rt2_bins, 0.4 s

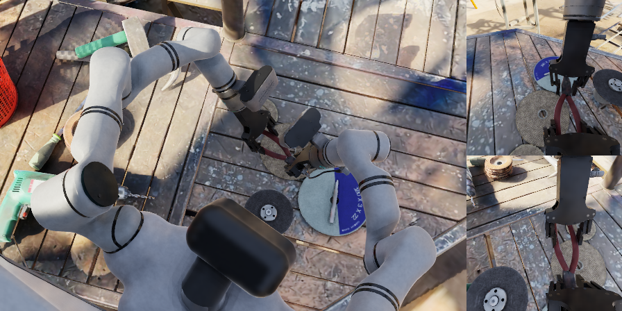R 390 51 95, 2 39 -92, 100 -6 0, 33. L 396 135 99, 2 -57 -82, -100 -4 1, 50. Camera -74 -106 1360, 29 21 -93, 58 -81 0

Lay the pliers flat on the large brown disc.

0 128 128 128 128 128 128 255 128 128 128 128 128 128 197
